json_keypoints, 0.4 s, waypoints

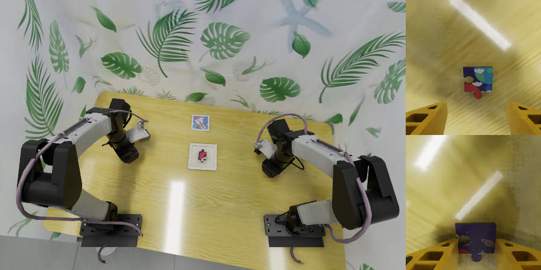R 202 -264 12, 0 0 -100, 63 -77 0, 29. L 255 284 43, -1 0 -100, -79 -61 1, 49. Camera -91 11 844, 47 -1 -88, 0 -100 1
{"right": {"points": [202.4, -263.8, 132.2, 186.9, -245.1, 12.2, 217.8, -282.9, 12.2]}, "left": {"points": [255.4, 284.0, 163.4, 227.2, 262.9, 43.6, 281.9, 305.2, 43.3]}}

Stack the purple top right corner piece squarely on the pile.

{"right": {"points": [196.1, -261.8, 170.6, 194.4, -241.2, 50.4, 221.9, -275.5, 52.2]}, "left": {"points": [255.4, 284.0, 163.5, 227.0, 262.7, 43.7, 282.3, 305.4, 43.3]}}
